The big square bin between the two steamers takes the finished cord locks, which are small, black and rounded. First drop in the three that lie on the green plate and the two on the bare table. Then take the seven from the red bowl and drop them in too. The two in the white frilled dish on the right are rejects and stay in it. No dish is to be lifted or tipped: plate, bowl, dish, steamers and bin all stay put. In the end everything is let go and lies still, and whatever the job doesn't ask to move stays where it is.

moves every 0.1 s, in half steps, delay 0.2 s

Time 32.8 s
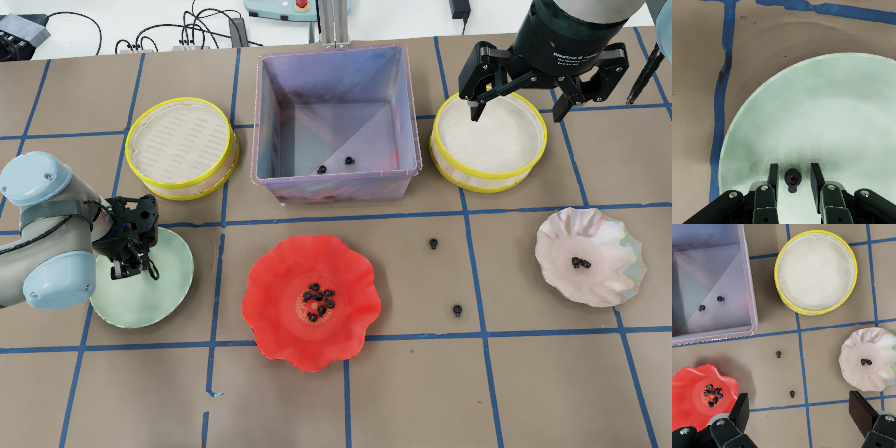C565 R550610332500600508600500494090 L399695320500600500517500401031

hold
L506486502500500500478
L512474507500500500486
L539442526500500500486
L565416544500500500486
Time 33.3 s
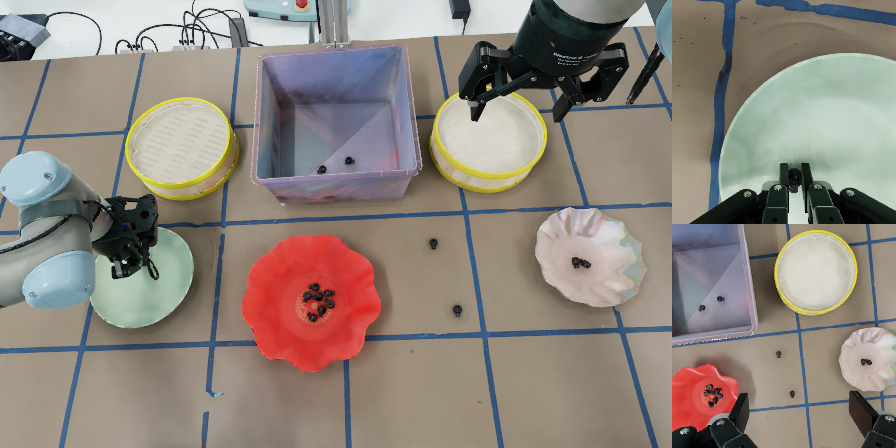C565 R550610332500600508600500494090 L399694320500600500517500401014

L589396559
L606386570
L618382577
L592410561
L596410562
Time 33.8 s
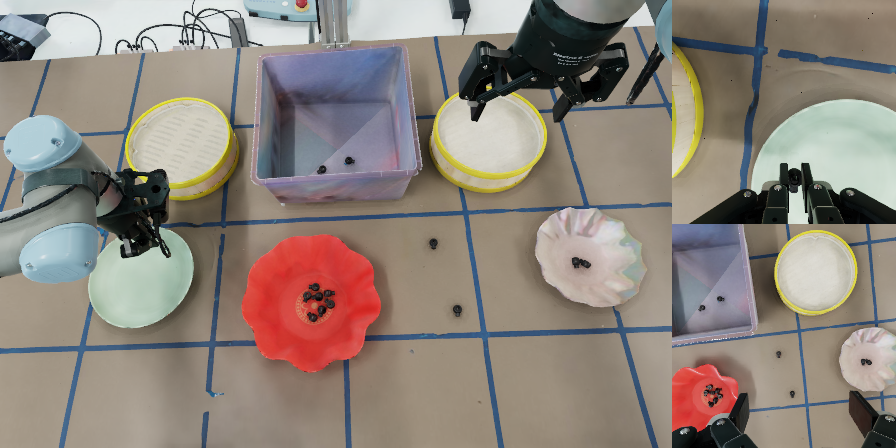C565 R550610332500600508600500494090 L410681328500600500517500401014

L601410566
L612402572
L622398578
L629394583
L600420564
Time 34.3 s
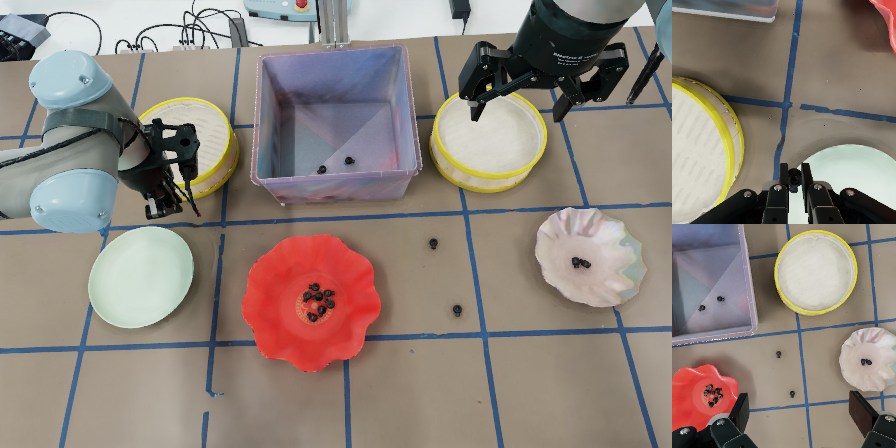C565 R550610332500600508600500494090 L426666339500600500517500401014

L602420564
L604418565
L614410573
L623404581
L615412574
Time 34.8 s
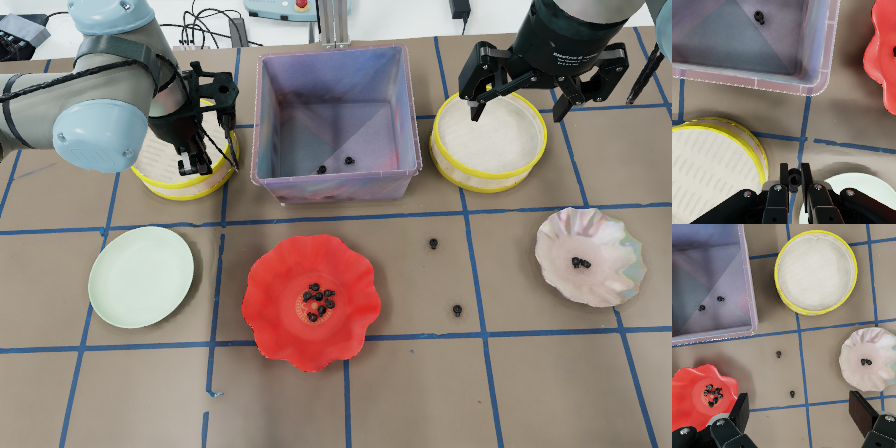C565 R550610332500600508600500494090 L444651351500600500517500401014

L603422567
L580442549
L559458537
L536474522
L523486513
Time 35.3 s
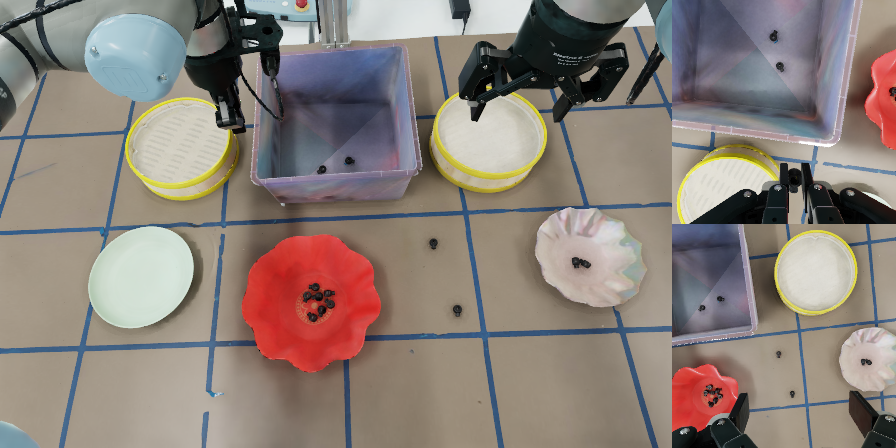C565 R550610332500600508600500494090 L457640359500600500517500401014

L512494507
L507500505
L504502501
hold
hold
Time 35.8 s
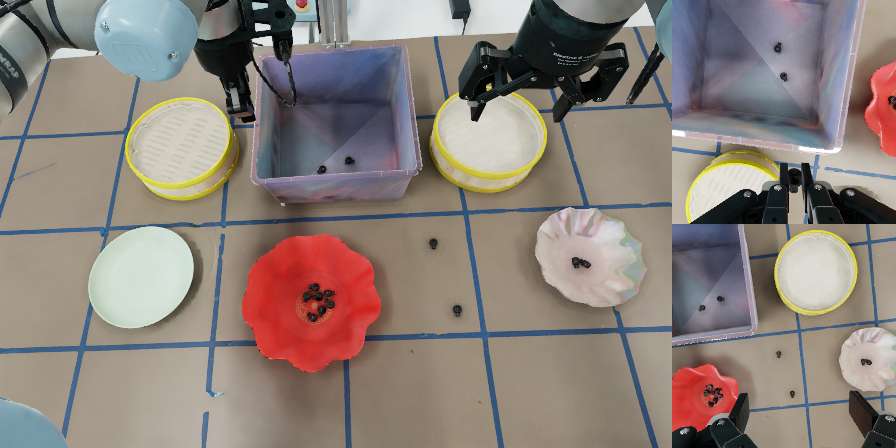C565 R550610332500600508600500494090 L460638361500600500517500401014

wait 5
L502506505500498500490
L513526516500490500490
L530554533500478500490
L549588551500464500490
L570622565500452500490
L584652572500442500490
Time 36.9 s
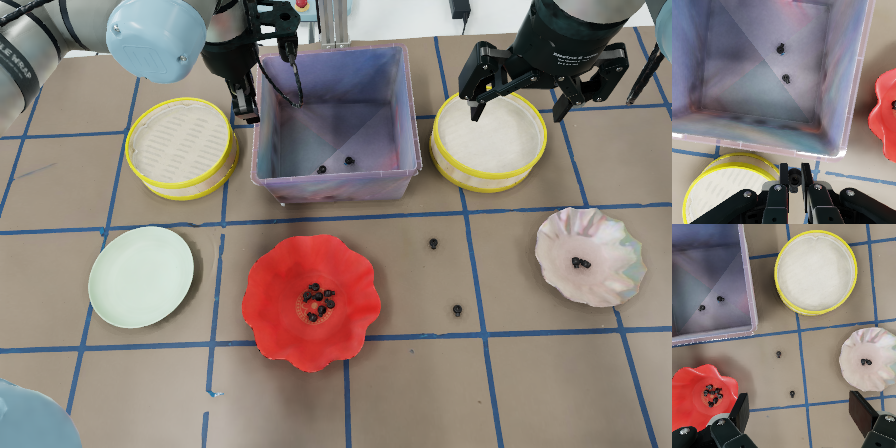C565 R550610332500600508600500494090 L462643363500600499522499403014

L596674573500436500490
L602688569500434500490
L602690558500434500490
L596680547500438500490
L581658535500448500490
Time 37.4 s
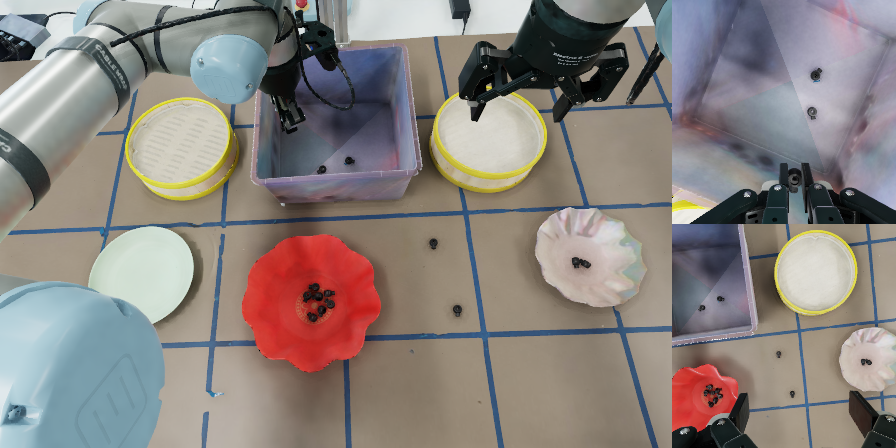C565 R550610332500600508600500494090 L477670375500600499554499416014

L562622523500460500490
L541580516500474500490
L524546509500484500490
L513524505500492500490
L506510502
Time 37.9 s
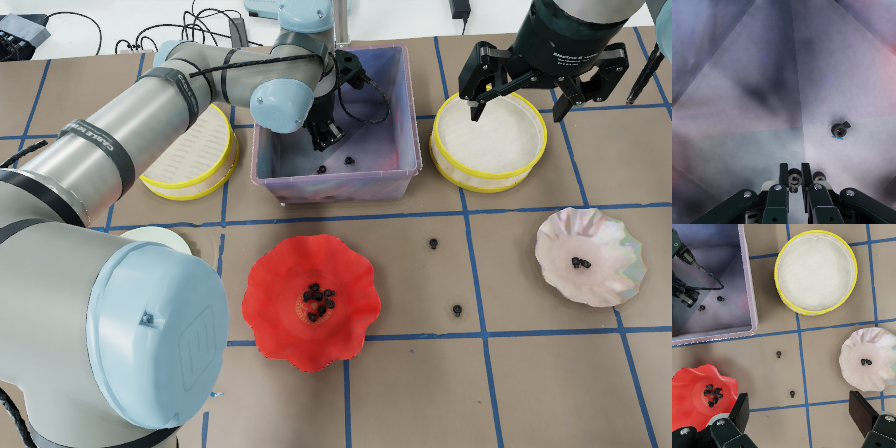C565 R550610332500600508600500494090 L485687378500600499569499428014

L504504501
hold
hold
L500498500500500500540
L500498500500500500540
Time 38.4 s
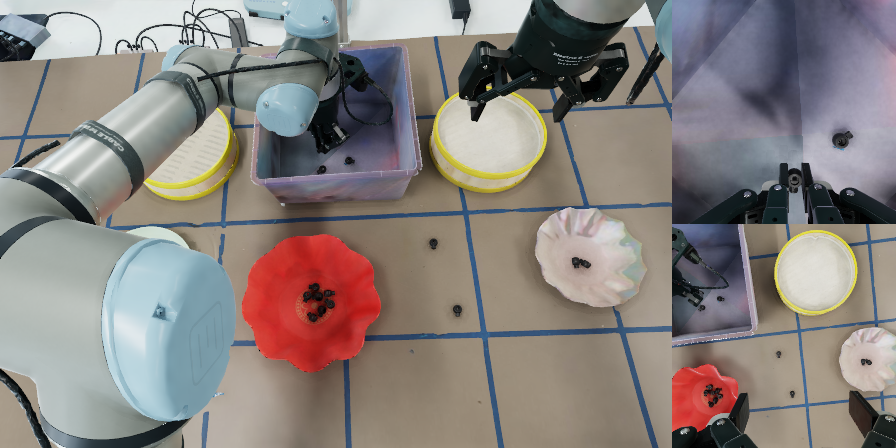C565 R550610332500600508600500494090 L486688378500600499571499429014

L498484499500498500540
L498470499500494500540
L490424492500486500540
L482380487500480500540
L466348476502476501539
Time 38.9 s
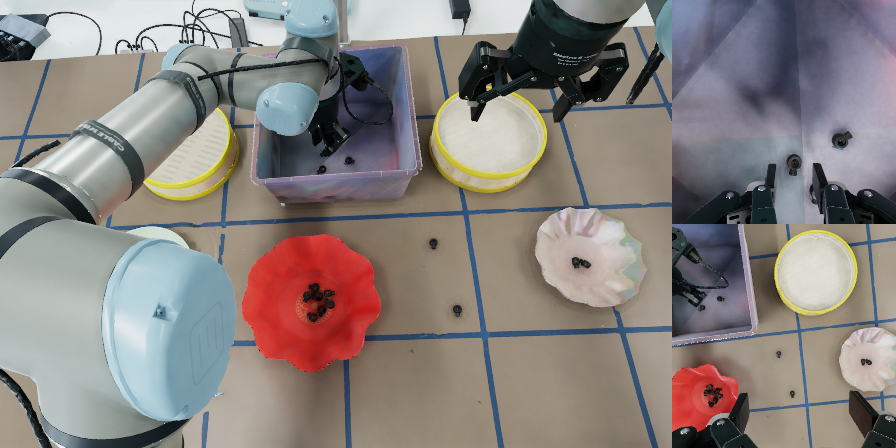C565 R550610332500600508600500494090 L486685378500600499572499431052

L450330468502474501536
L457366473502480501533
L446366462500478500524
L436368454500478500508
L422360445500474500500
